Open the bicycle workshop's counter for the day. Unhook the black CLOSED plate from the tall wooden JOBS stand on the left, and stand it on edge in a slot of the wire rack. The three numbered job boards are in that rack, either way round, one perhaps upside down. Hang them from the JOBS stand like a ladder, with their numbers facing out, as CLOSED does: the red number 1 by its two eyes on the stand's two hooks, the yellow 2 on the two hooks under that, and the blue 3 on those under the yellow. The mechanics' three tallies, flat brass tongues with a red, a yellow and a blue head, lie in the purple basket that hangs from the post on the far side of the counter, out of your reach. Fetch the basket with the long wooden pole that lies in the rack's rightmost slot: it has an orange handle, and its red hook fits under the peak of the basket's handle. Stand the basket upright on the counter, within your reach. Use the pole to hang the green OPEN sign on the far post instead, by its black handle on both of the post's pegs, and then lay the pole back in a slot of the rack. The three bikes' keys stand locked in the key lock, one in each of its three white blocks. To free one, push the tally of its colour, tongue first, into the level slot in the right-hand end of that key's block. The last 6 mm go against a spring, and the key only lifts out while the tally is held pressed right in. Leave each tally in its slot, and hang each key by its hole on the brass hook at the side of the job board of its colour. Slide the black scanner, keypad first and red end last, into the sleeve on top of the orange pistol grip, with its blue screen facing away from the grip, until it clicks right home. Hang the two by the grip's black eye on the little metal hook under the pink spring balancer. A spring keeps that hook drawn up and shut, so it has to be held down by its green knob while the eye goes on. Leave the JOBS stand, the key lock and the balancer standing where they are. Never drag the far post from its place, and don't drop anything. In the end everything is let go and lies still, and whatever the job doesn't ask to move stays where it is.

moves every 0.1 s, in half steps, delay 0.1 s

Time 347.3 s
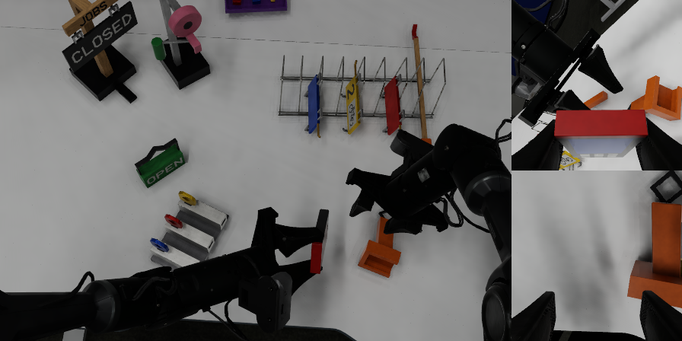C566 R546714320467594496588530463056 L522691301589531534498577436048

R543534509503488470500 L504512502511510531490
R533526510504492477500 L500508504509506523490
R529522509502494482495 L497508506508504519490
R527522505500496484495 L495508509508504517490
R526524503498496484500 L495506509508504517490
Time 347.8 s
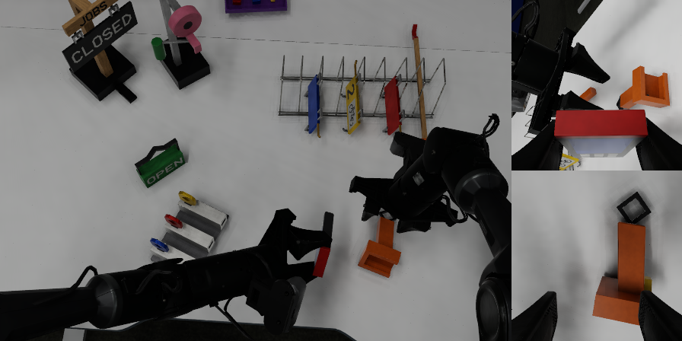C566 R552718321481598496594517471053 L524693301586542530482579441048

R524524501498496484500 L495506509508504515490
R522524502498496484500 L495506509506502515490
R522522500498496486500 L495506511505502513490
R522522502498496486500 L495506511505500513490
R518520500499498488500 L495506509503500512490
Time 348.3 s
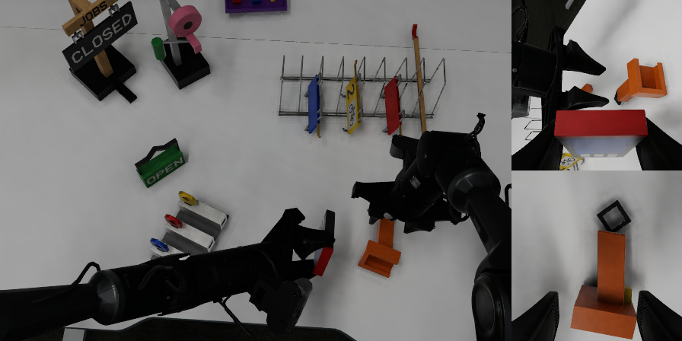C566 R555720321489599495596509475052 L524693301583547529473580446048

R514516500499498492500 L493506507501500508490
R510512501 L493506507
R508510501 L492506505
R508510501 L494506505
R506510501 L494504505
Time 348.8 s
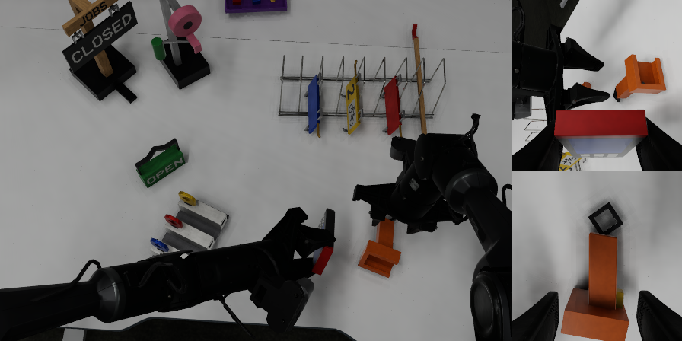C566 R556721321492600495597506476052 L524693302582550529470580448048

R506508501 L496502504
R504504502
hold
hold
hold
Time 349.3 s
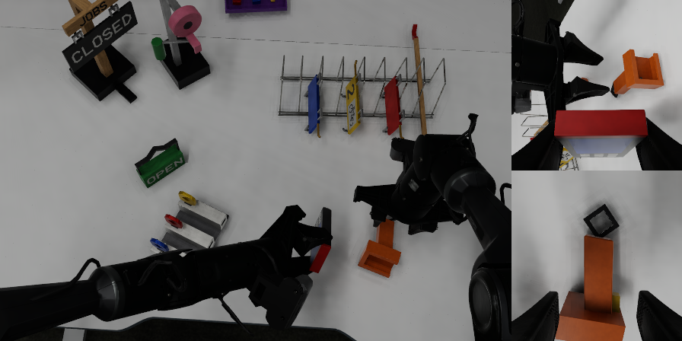C566 R557722321494600495597505477052 L523694302581551529470579446048

hold
hold
hold
R500524500
R498548500
R498564498500502500495
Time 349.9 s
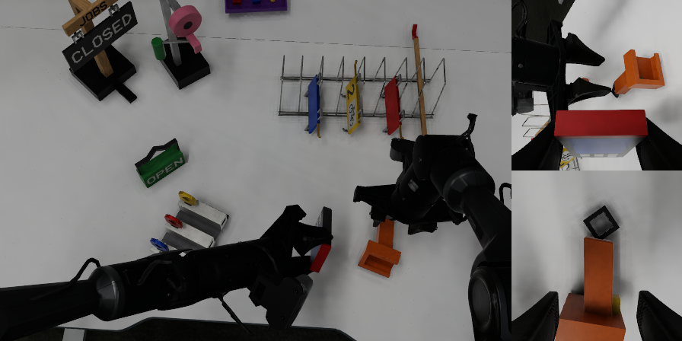C566 R557724321494600495597505476052 L523694302581551529470579447048

R496566496500502500495
R496562496500500500493
R494560497500500500495
R494540497
R494520499
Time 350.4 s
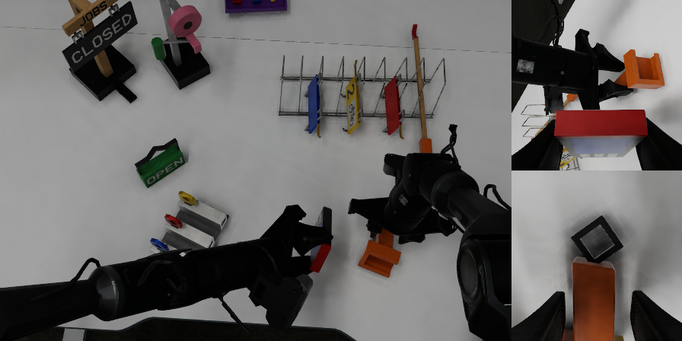C566 R557737320494600494597504476043 L523694303581551529470579447048

R494504499
R494500499
R494500499500500502460
R494500499500500502460
R496500498500500502472
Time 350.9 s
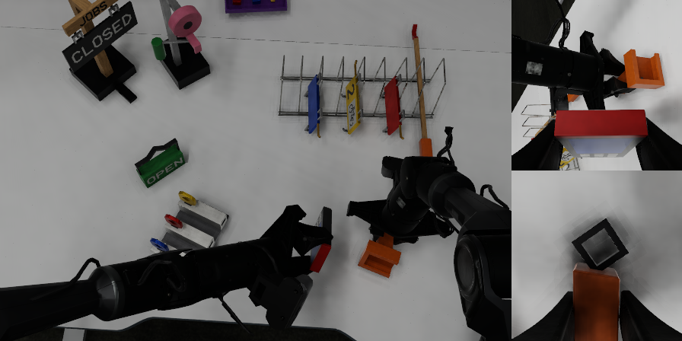C566 R557739320495600495597504476027 L523694303581551529470579447048

R496500498500500502475
R498500498500500500475
R498500498500500500475
R496470498
R496440500500502502490
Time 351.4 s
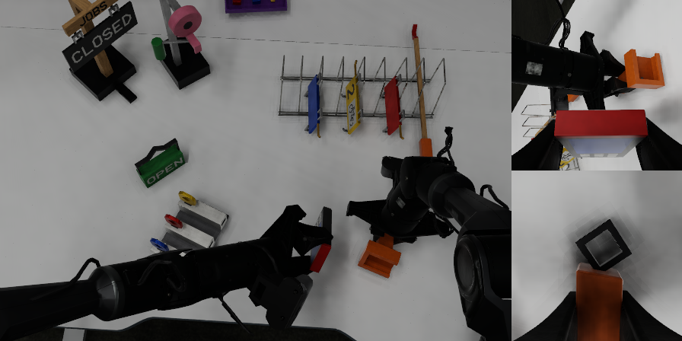C566 R557738320494600495597504476025 L523694303581551529470579447048

R498436502
R488440515501512506490 L498524482502504514490
R477450533501522510490 L498548466503510528490
R465454550502534516490 L495568458507514542490
R458454557500542522490 L491578459509514547490
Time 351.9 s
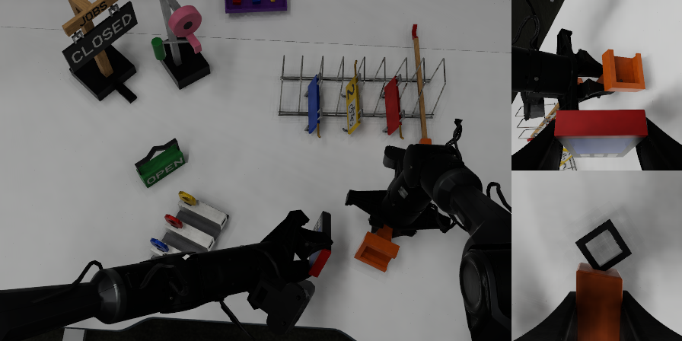C566 R554730322490599495595508469025 L523696300578556528463577448048

R454454557499546524490 L487580469515512549490
R456456555495546527490 L481576478519510548490
R457450551493544527490 L481564492523506546490
R459446549493542529490 L480554500527504543490
R463440544493542531490 L481542508530500539490
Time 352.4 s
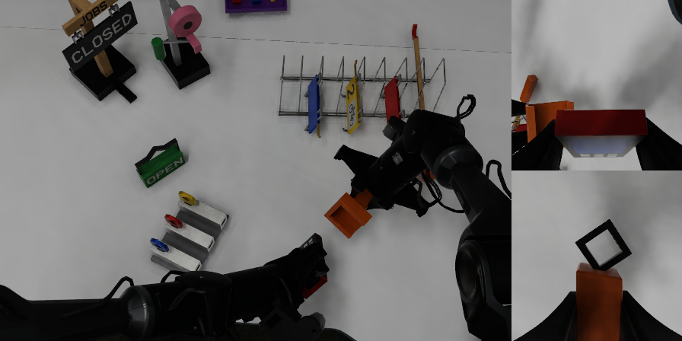C566 R544722333473596500579522443025 L521708296560574531438568460048

R462436542494542533490 L481534514534498537490
R462432536492542533490 L486520522538496532490
R461428530492540535490 L489510525541494530490
R460424522492538535490 L495496529545492525490
R460420518492536537490 L497484530547492521490
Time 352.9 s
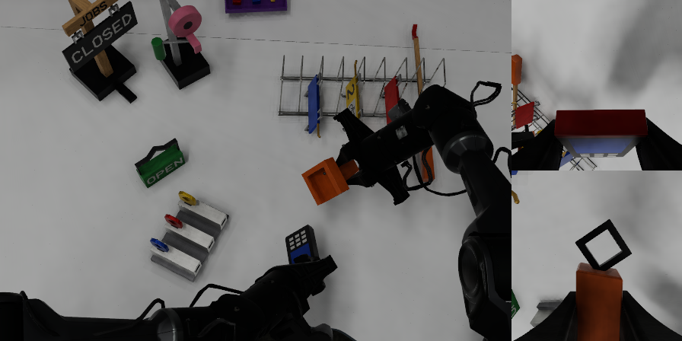C566 R535712340454588505553532422025 L519711299545575549425561475048

R459412511492534539490 L503472530550492515490
R456408505492534541490 L507462527549492509490
R472430501497522528490 L514454521551492505490
R488458499498512516490 L518448514550492501490
R500478498499504506490 L513464509536494500490
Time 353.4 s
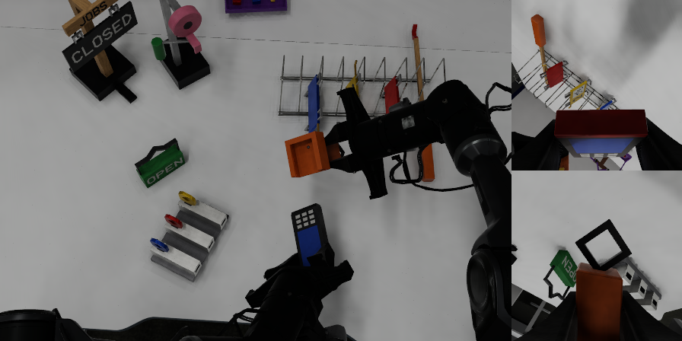C566 R527700341437576513527537411025 L522703304539558572423563491048

R504486498 L511466507530496499490
R504486498 L509470505528496499490
R504486498 L507472505526496497490
R504486498 L501480512520498500490
R502488500 L496488517512498501490
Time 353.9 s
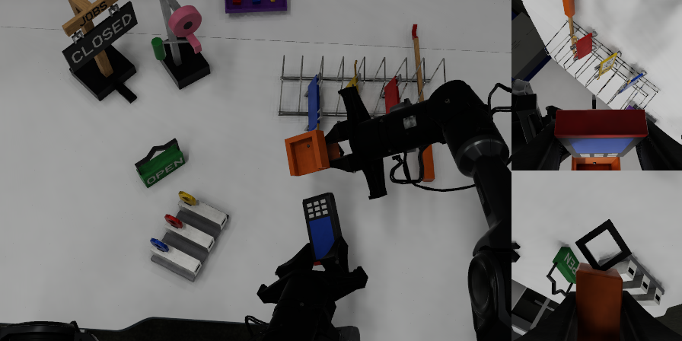C566 R527699341436576513526537411025 L526696305540543581425566502048

R502492500 L494492519510498503490
R500496502 L490496523508496503490
L490496523506496503490
L490496523506496503490
L492496519506498503490
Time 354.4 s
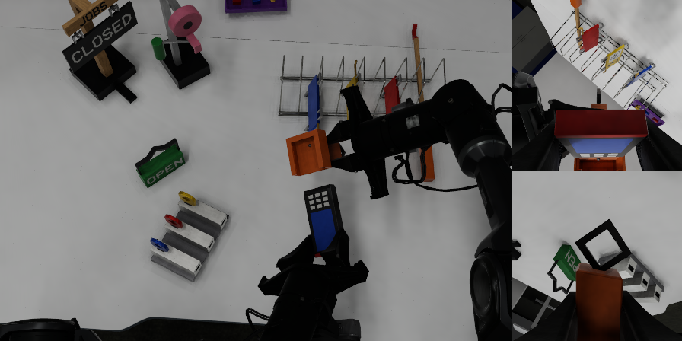C566 R527698341436575513526537411025 L526695307540540583425567503048

L493496513504500504490
L495498507504500504490
L496498504504500504490
L494498503505500506490
L494498503505500506490
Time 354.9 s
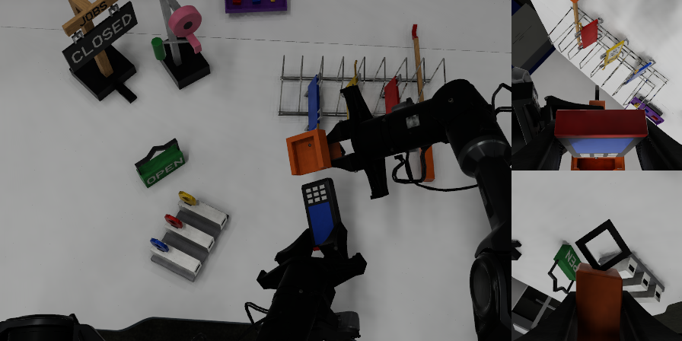C566 R527698341436575513526537411025 L526695309539540583426567503048

L494498503504500504490
L494498505
L496500502
L494500503
L494502503
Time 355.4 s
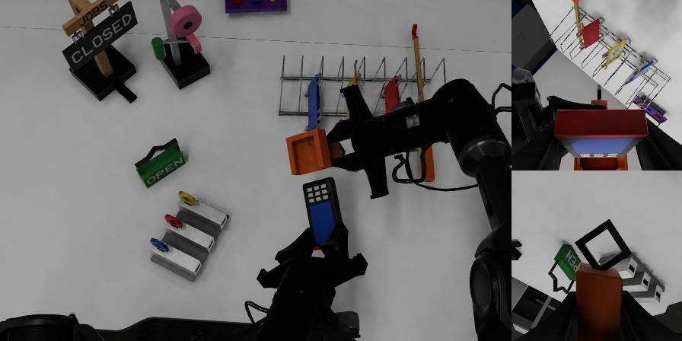C566 R527697341436575513526537411025 L526694309539539583425566504048

L494502503
L496502500
hold
hold
hold
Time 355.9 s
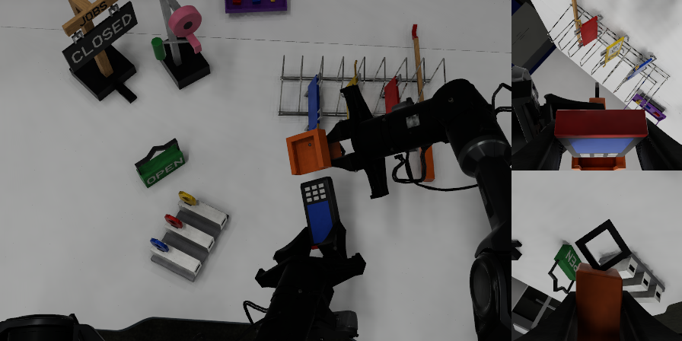C566 R527697341436575513526537411025 L525694310539539584424565504048

hold
L495494511500502500490
L488488521500504502490
L490490517
L497496510
L502502502
L506502497
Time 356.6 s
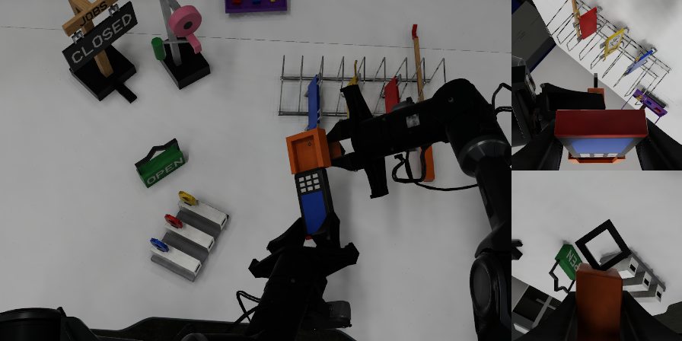C566 R527697341435575513525537411025 L523692313539539584424565505048

L506504497
L506504497
L503500506
L500498514
L497492528
L494490539
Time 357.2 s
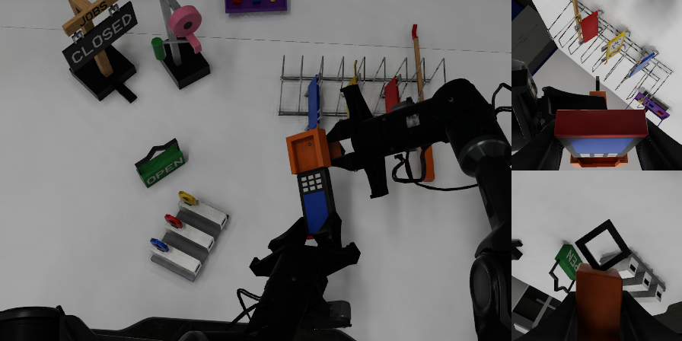C566 R527697341435575513525537411025 L523692313540539583424565506048

L494488541
L496490537
L499490530
L500492520
L502494516
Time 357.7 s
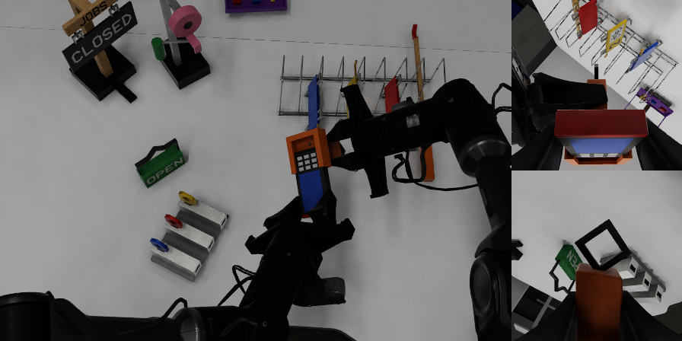C566 R527697341436575513525537411025 L522691320540539583424564507048

L502494518
L500492520
L500492520
L498492522
R500500496 L498492522
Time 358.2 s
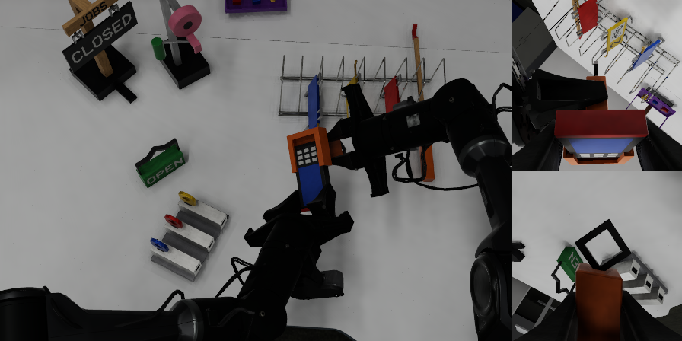C566 R527697342436575514525538411025 L522690322541540582423564507048

R497500494 L498492520
R497500494 L496492519
R495500494 L496492519502494498490
R495500494 L496492519502494498490
R495500494 L496492519502494498490
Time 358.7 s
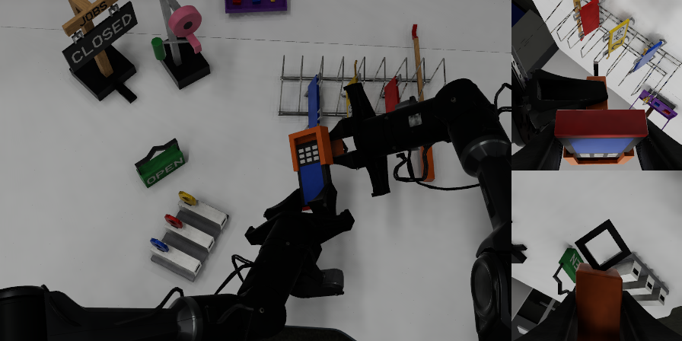C566 R528697342436575515524538411025 L522690323542540582424564507048

R495502492 L496492517
R497502494 L495496511
L500502498
hold
hold
hold
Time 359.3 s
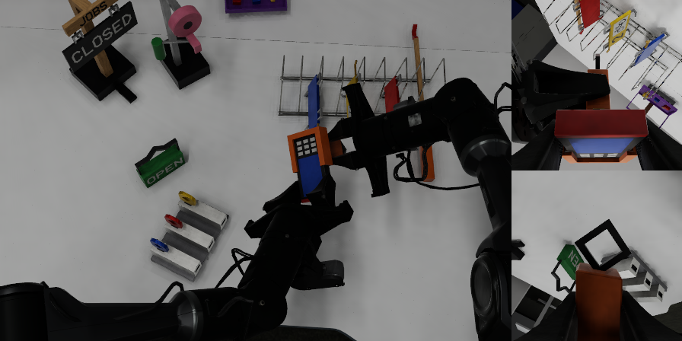C566 R527697342435575514525538411025 L522689325540539583424565507048

hold
hold
L500502498500500498518
L500500498500500498518
L500500500500500500516
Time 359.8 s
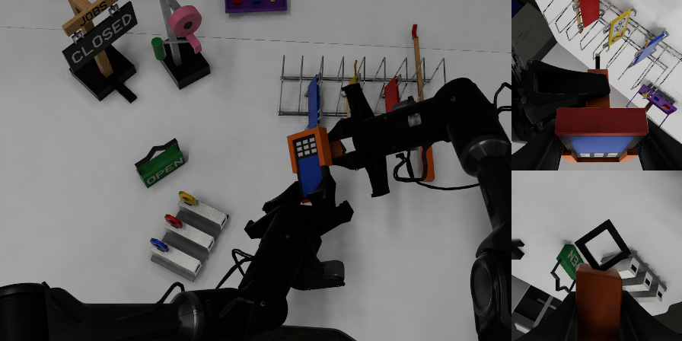C566 R527697341435575513526538411025 L521689326540539583424565506056

R502498504 L504504496
R503498506 L505504493
R503496508 L505504493
R503498506 L505504493
R503498506 L495494468498504500505
R501498506 L484484443498504500505
R501498506 L472476449
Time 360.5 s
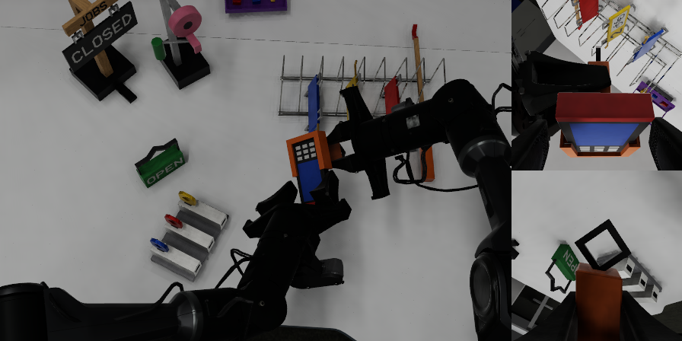C566 R527698340436576512527537411025 L521688325540538583425565506067

R500498504 L465474470498500502500
R513516525511502489490 L451472509496496504500
R525532546520502478490 L442470537493494507500
R534550557529500467490 L437478553489494509495
R537560560534498460490 L436488561485494510495
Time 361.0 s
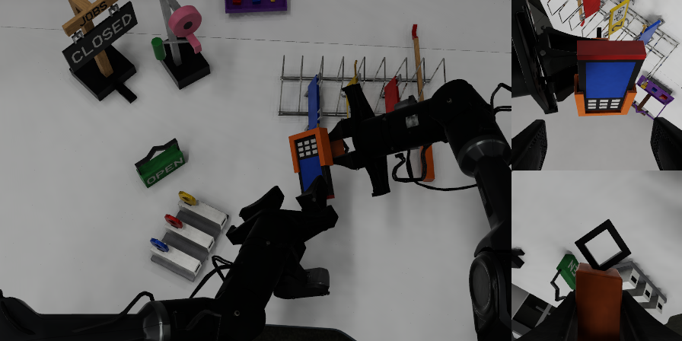C566 R529700344440578517526540412025 L514681323540540583424565505068

R530560551536494458490 L440512557479496510491
R523562542536492458490 L446528554475496509494
R518558532536488460490 L451542550472500505490
R513554531536486460490 L455548547472502501492
R511544531538486460490 L453542549474502497488
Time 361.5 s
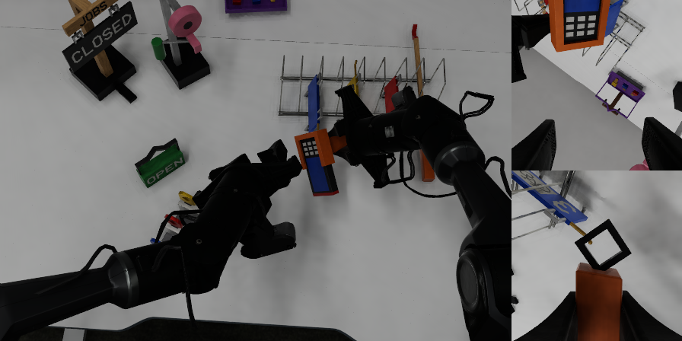C566 R534711353461585536540551424025 L502683336533553578420560494055

R509536531540484459490 L451536552477504492492
R505526530540482461490 L450528554481504488488
R503520530540482461490 L450520554484504484492
R499512528540480461490 L447514552488502479488
R497504526540478463490 L447508552489502477491
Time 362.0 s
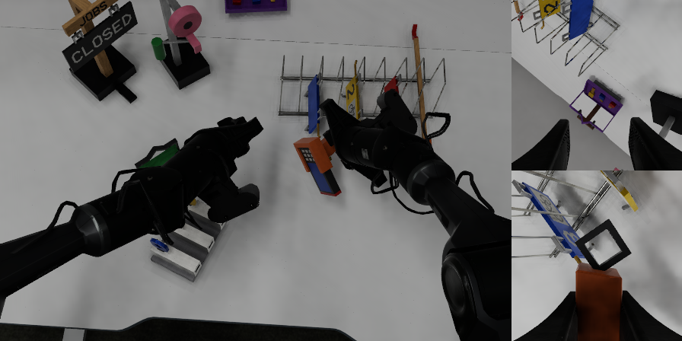C566 R535717358476581554559556441025 L491689349536561570423562486037

R490496523542476463490 L447500552495500474488
R486490522542476465490 L445492552499500474492
R480484518545476467490 L443482548505496473490
R473480515545474467490 L443476546507496475493
R467474512545472469490 L440472543512494477491
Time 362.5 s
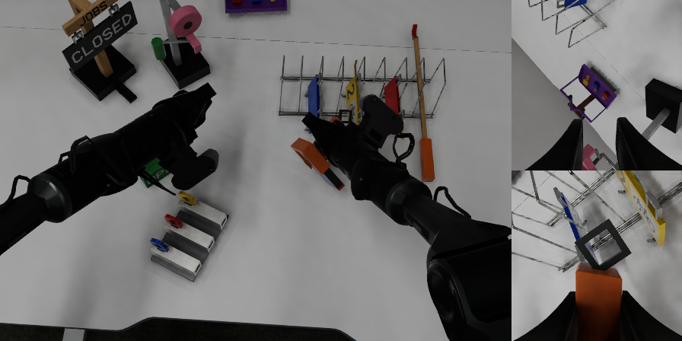C566 R533717361484569570577554465025 L478689361544556570433573483020

R461470508545472471490 L438470541514492476494
R452466505545470473490 L441470547516494480493
R446464502547470473490 L444472554518494482495
R436464501548468475490 L453478564519498486495
R430464500548468477490 L463488570519500492500
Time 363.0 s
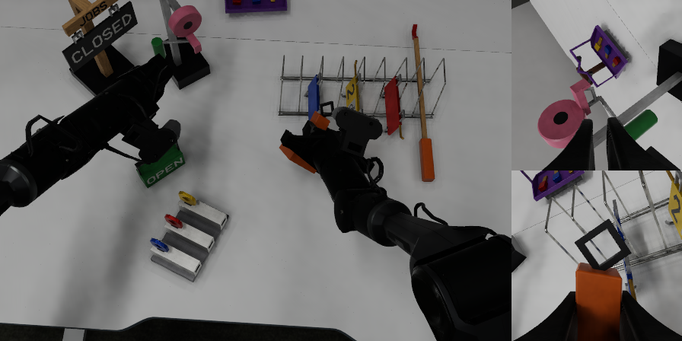C566 R525713361481551584589546492025 L465684371546544578444582487008

R420466505548466481490 L474492577518502496500
R414468507548466481490 L481488583518504498500
R409470512548464483490 L489494580516506500495
R405468514549462485490 L492500573514508500495
R402462521551462490490 L495516549510506499500
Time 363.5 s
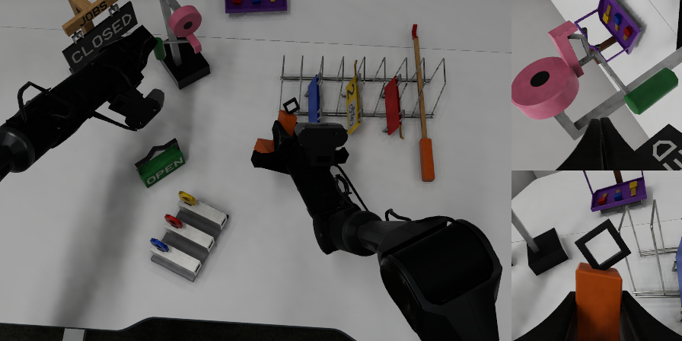C566 R511711362468531590592533521025 L460685387547536581443582497000

R400458525551462492490 L499528528506504497500
R403456529552462494490 L501520512504502496500
R407458532552460494490 L503504508504500496500
R412460538550460499490 L502492504503500494500
R416462541550460501490 L502490502503500494500
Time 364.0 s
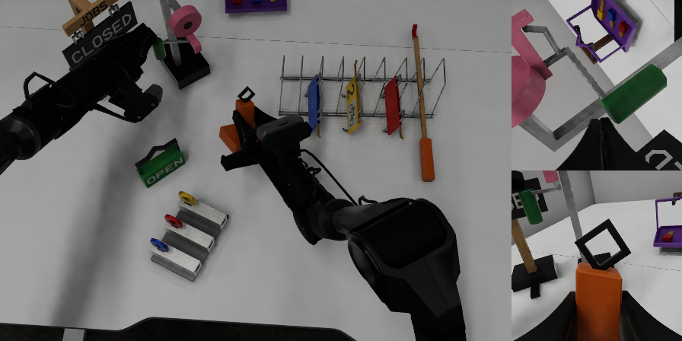C566 R493709368448509585584519550025 L458690392548535581441581500000

R429464550547462503490 L502492502503500494500
R439466553543464503490 L502492502501500494500
R458470537533472504490 L500496502
R467480530523480504490 L500516502
R473490525517486504490 L502530502
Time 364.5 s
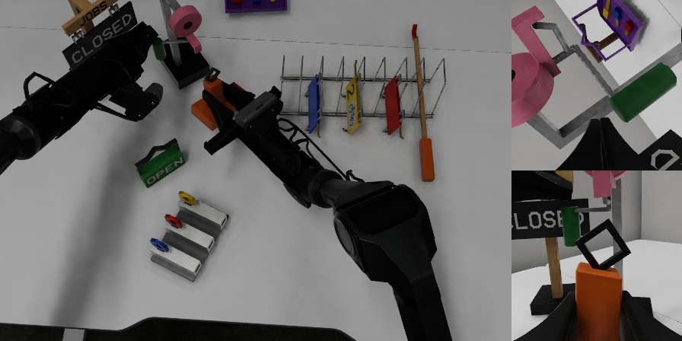C566 R481708378431490571571505570025 L459689392549532581443582501000

R475492527514490502490 L502538500
R482494518510494501490 L500532498
R489490509508496501490 L498532496
R494484503508496501490 L498532496
R494480501508496501490 L498534496
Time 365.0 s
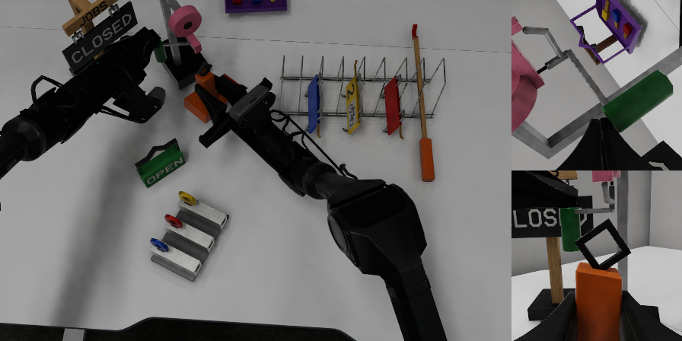C566 R478710382428487568569504573025 L460692393549531582444583502000

R494480499508496501490 L498536496
R496480498508496501490 L498536496
R498484498506496501490 L497536494
R500488498 L497534494
R500490500 L495528494
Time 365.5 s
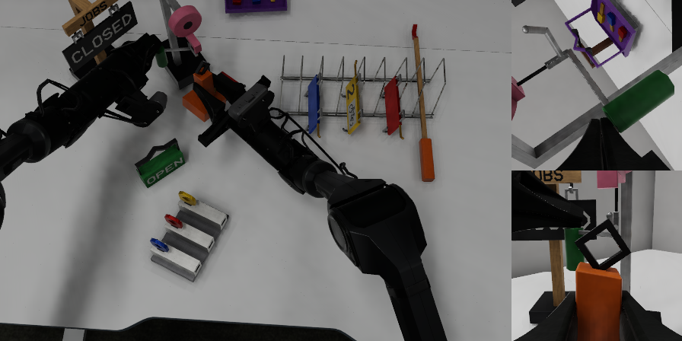C566 R477708382427486567567502574025 L460696393549530582445583503000

R500492500 L495522494
R500496500 L497520494
R500498500 L497518494
L497518494
L497516494
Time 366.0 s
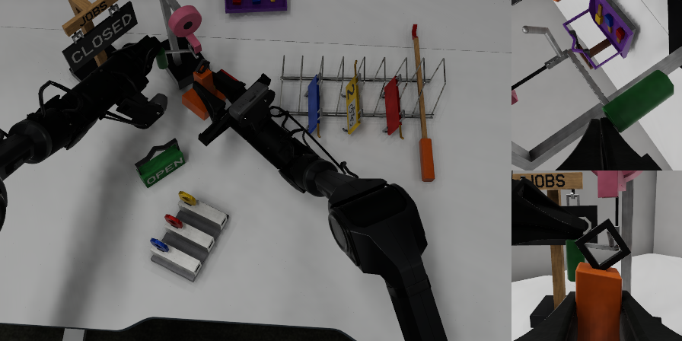C566 R477707382427485566567502574025 L459697393549531582444583502000

L498512496
L498508498
L498504500
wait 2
R496500504
R493498511
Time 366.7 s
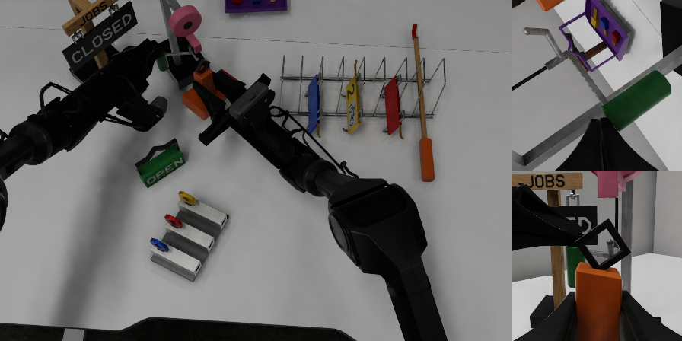C566 R477707382427484566567502574025 L459699393549532581444583501000

R492498515
R490502515
R491508511
R494512505
R496508502
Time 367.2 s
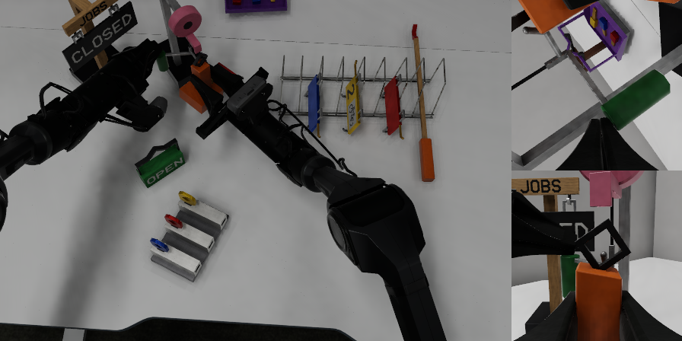C566 R476706385427483566567502574025 L459699393549532581444583501000

R496506500
R496506500
R496506500
R494508505
R491510507
R489512511
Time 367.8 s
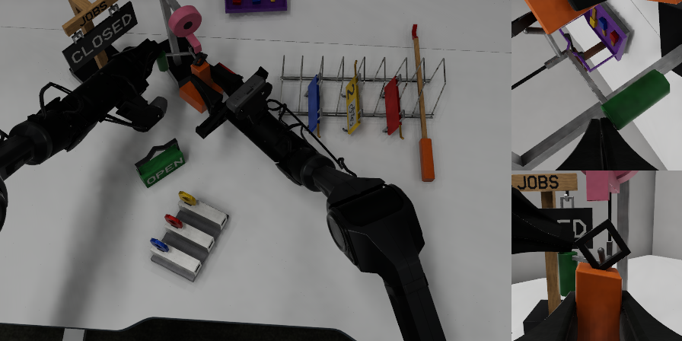C566 R476707386427484567567502574025 L459699393549532581444583501000

R487512511
R485514512
R485514510
R489510507
R490512501
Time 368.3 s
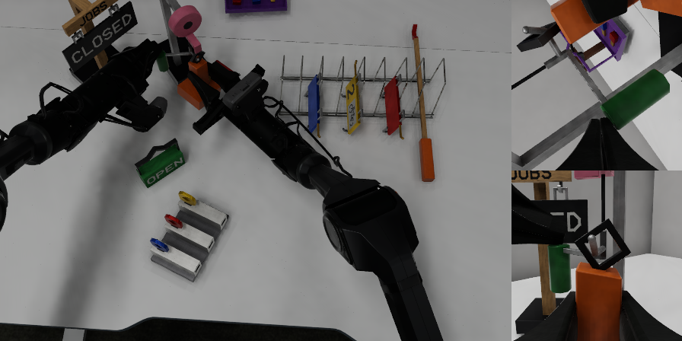C566 R475709389427484567568502574025 L459699393549532581444583501000

R490516497
R489518495
R487520495
R489514495
R492508497
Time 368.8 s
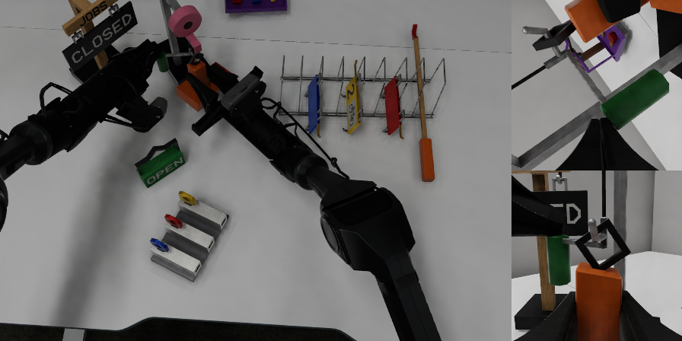C566 R474711389427485567567502574025 L459699393549533581444583501000

R496506496
R496506496
R498504496
R498504496
R498504498
R498504498
R498504498
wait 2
R500502498502498500525
R500502498502498500525
R500502500502500500521
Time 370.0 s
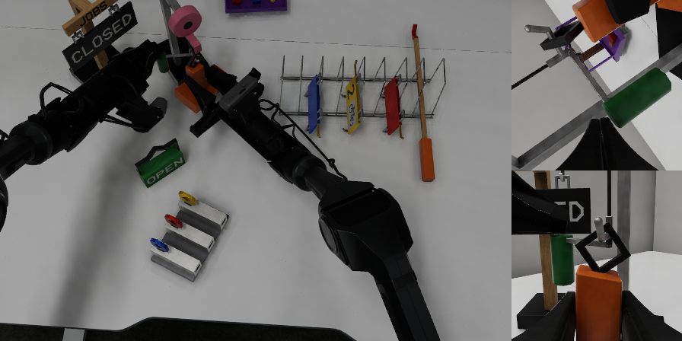C566 R473712389427484566567502574037 L459700393549533581444583500000

R500506500
R500508500
R500508500
R500506500
R523508485 L500486500
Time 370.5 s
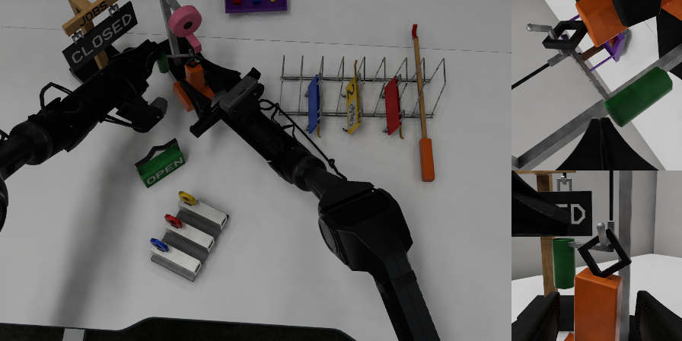C566 R473712389427483566567501574050 L459700393549533581444583500000

R545512467 L500474498
R556500460491506491500 L487464477
R558480463488514483500 L473458459
R556460476483520476500 L466464445498498496514
R557452484479524472500 L462474446493496491505
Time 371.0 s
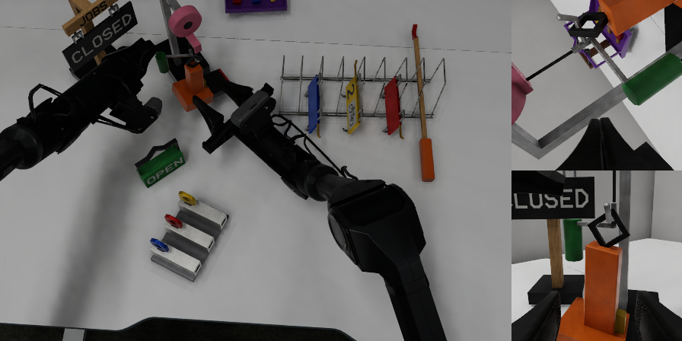C566 R480713381428492569569501573050 L457694389549532581444583501001

R567462491470528469500 L472486461486492479500
R578474496466530469500 L481496474479490470500
R588486498465532472500 L484504484474490465506
R592492498463532474500 L484510486472490463507
R600498499463532478500 L480510486470490463507
